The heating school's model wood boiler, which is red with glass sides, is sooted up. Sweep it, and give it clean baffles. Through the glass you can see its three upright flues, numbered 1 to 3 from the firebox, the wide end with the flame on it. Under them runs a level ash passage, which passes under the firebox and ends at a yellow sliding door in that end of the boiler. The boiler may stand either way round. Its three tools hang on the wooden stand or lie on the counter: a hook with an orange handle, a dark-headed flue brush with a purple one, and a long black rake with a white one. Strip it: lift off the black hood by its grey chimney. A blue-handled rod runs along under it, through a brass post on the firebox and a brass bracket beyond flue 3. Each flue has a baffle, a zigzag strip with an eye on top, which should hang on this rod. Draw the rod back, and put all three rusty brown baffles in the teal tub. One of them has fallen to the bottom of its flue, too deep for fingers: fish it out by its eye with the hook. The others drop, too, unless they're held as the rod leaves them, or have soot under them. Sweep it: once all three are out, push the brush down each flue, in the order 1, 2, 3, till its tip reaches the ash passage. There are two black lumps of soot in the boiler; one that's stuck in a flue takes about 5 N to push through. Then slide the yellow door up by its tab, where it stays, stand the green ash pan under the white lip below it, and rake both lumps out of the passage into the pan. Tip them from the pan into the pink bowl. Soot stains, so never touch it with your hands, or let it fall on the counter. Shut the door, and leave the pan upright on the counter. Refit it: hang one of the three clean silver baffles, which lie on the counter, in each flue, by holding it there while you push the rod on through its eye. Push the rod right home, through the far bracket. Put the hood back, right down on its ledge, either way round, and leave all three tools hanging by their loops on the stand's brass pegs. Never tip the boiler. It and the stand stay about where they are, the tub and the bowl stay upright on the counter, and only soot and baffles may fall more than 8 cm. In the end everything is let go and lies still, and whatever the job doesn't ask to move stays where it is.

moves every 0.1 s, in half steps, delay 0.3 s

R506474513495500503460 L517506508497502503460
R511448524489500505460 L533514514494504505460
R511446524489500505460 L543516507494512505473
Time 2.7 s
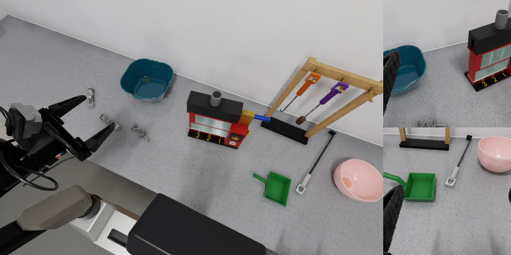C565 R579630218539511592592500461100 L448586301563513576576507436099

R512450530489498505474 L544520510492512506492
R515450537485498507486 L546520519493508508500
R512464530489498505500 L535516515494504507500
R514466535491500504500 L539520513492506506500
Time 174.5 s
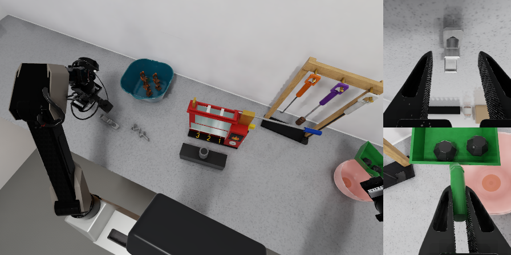C565 R632634272542558570563536432013 L386668359460589522454501411041

R501504497530542552490
R499504498527540549490
R501504497525538546490
R499504498524534542490
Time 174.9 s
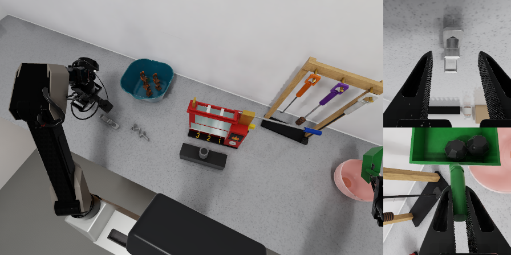C565 R632634272542558570515572432013 L386668359460589522454501411041

R500504500523532540490
R501504497522530538490
R501504497521530536490
R501504497519528536490
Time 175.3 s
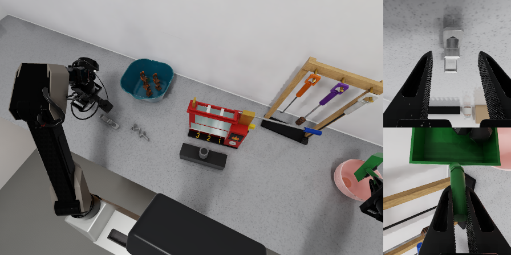C565 R632634273542558570472582449013 L386668359460589522454501411041

R501506497518526534490
R501506497516524530490
R501506497514524526490
R499506498513520523490
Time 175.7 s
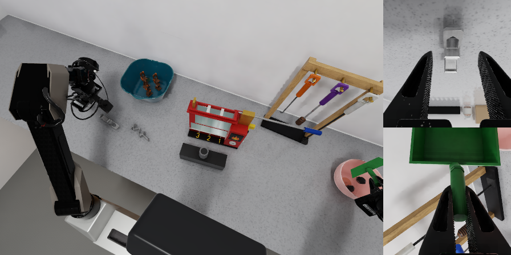C565 R632634273542557570442577472013 L386668359460589522454501411041

R499506498510516522490
R499506498506510513490
R498506496
R499506498
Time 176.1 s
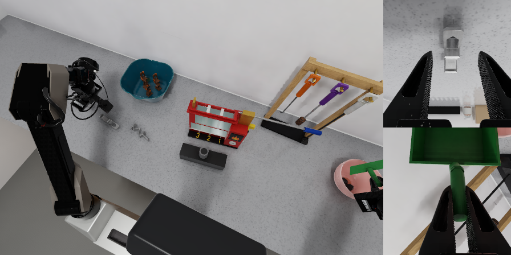C565 R632634273542557570426567491013 L386668359460589522454501411041

R499506498
R499504498
R501506497
R501506497
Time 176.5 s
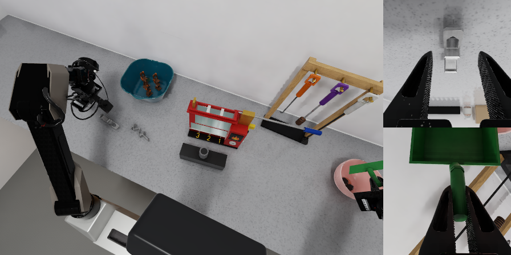C565 R632634273542557571424564494013 L386668359460589522454501411041

R499504498
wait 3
R500502500480476470490
R500500500462450441490
R500498500458442433490
R501496502460442432490
R501498502459444431490
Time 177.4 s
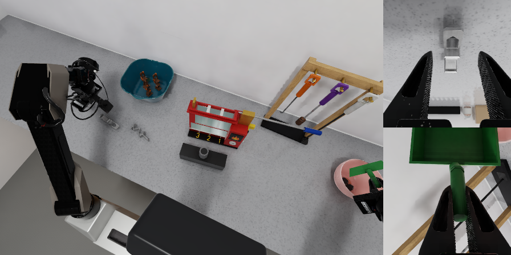C565 R632635272542558569436574477013 L386668359460589522454501411041

R501498502459444431490
R501498502459442431490
R499498503460442432490
R499498503460444432490
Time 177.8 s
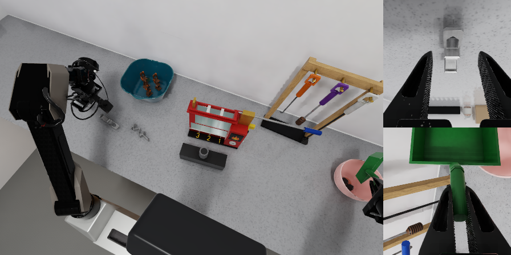C565 R632635272542559569497577436013 L386668359460589522454501411041

R501496502459444431490
R479506507482460451490
R458516510504476474490
R444530508505480482490
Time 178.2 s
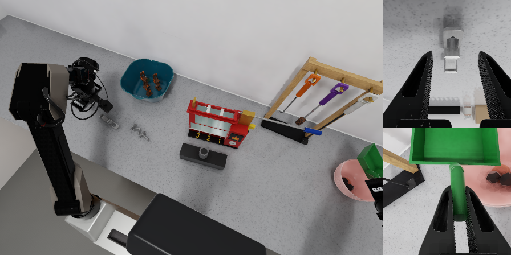C565 R633634272543558569560539430013 L386668359460589522454501411041

R442528509505480482490
R445526510504484485490
R445528510503486488490
R445532510500488491490
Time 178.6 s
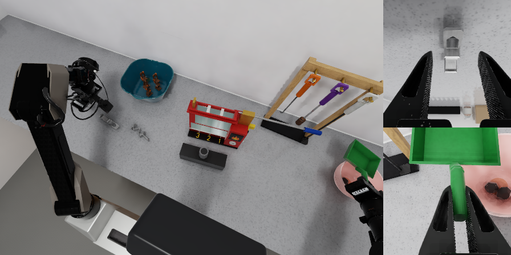C565 R626637274541550576579523442013 L386668359460589522454501411041

R447536509499492494490
R449536513498494496490
R449536514499494498490
R450536516497496499490
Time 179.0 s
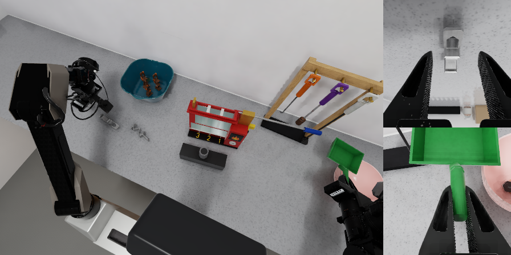C565 R616642276540544580584517449013 L386668359460589522454501411041

R452538515496498500490
R453538517493498499490
R453540517491500500490
R454540519488500499490
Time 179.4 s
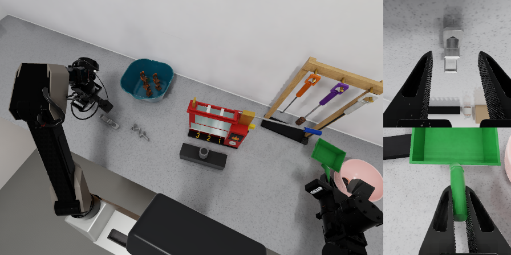C565 R607648278539544580585515450013 L386668359460589522454501411041

R455538521488498497490
R455536523485498496490
R459532521484498499490
R470522516488498499490
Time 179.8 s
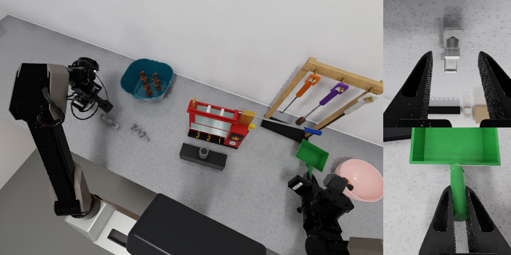C565 R599657281541550576585510448013 L386668359460589522454501411041

R482518513493498499490
R485520511496500500490
R488520508495500498490
R487520506
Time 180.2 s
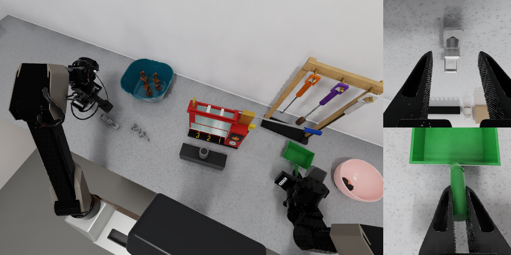C565 R593663284542557571585503448013 L386668359460589522454501411041

R494510505
R497508503
R499510503
R499514503
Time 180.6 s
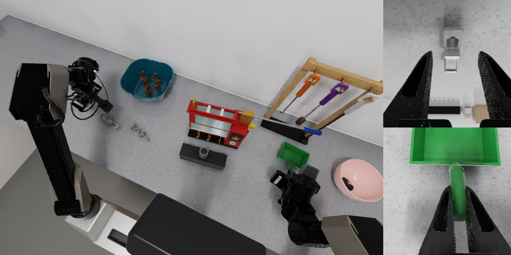C565 R591667285542559569585501447013 L386668359460589522454501411041

R500518500
R500512500
R498506501
hold
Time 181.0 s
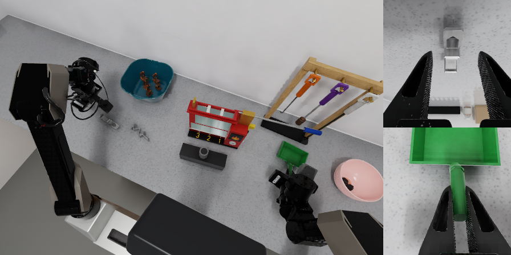C565 R590668286542558570585501447013 L386668359460589522454501411041

R499500498498500501522
R500500500500500500522
R500502500500500500516
hold
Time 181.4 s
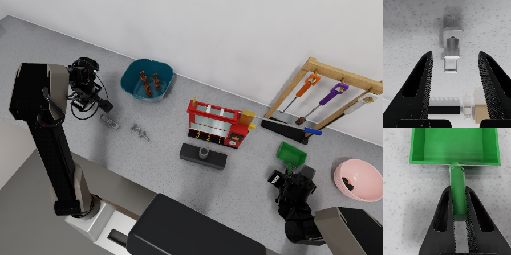C565 R590670286542558570585501447015 L386668359460589522454501411041

hold
hold
hold
hold
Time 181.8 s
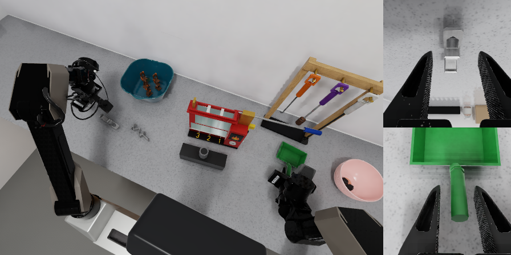C565 R590670286542558570585501447033 L386668359460589522454501411042

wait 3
R486476478
R473452455
R461438467502496499500
R460440490505494497500
R452438524511486495467
R445434547515480495467
R449440552520476495481
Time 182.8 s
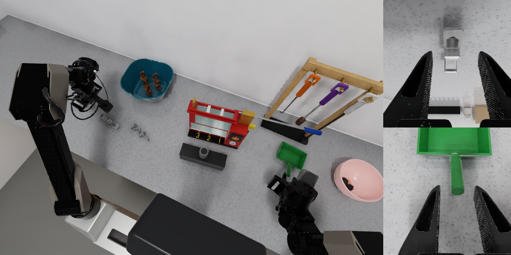C565 R585661280542558570585500448033 L386668359460589522454501411042

R458450548521476497500
R463464544518476501500
R464470545516474501500
R464478545516476501500
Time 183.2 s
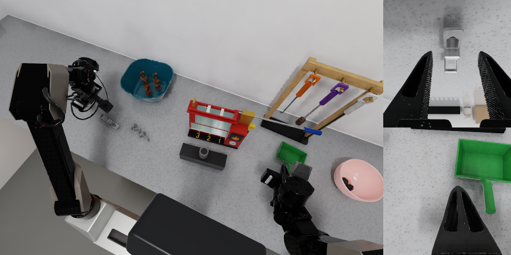C565 R576650288534549580592502460000 L386668359460589522454501411042

R466480546513478500500
R464484545513478499500
R464480547513478499500
R465486543510478498500
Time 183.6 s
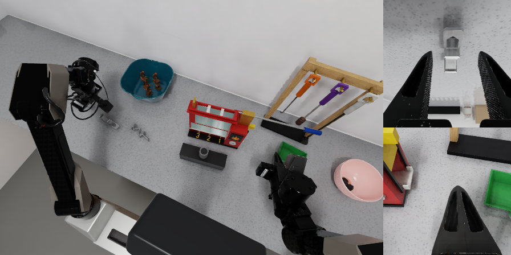C565 R568644296518539590597506477000 L386668359460589522454501411042

R471486538509482496500
R477490531509486496500
R484494518505492497500
R486496513504494498500
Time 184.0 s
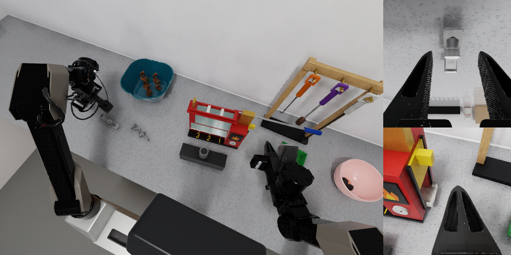C565 R562641305505532595600506493000 L386668359460589522454501411042

R484494514505492496500
R485496516505492496500
R486498513504492498500
R486496513504492498500
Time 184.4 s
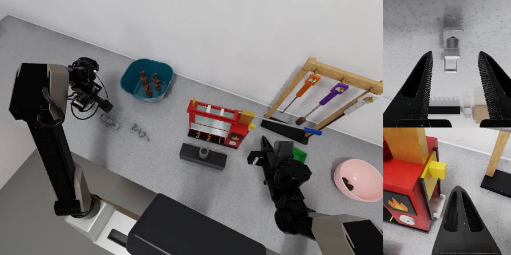C565 R559640309500528596600504499000 L386668359460589522454501411042

R488496512504494498500
R488494512505494497500
R491498509503494497500
R495500504
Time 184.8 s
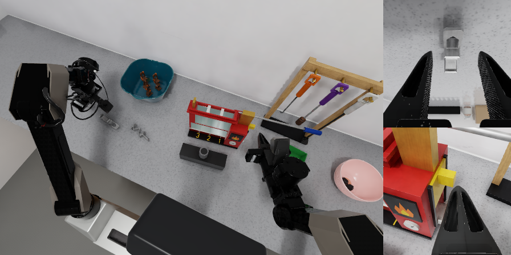C565 R557639311496526596600502504000 L386668359460589522454501411042

hold
hold
hold
R497506517
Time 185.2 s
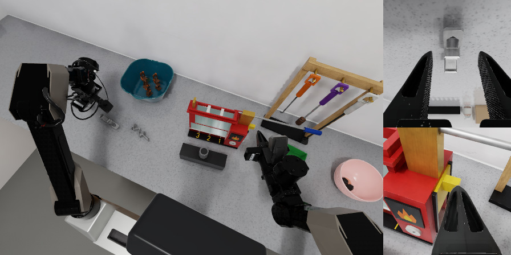C565 R555638312493524597600501507000 L386668359460589522454501411042

R495512533
R497516541
R497516541
R497522532498500501500
R497532523496500500500
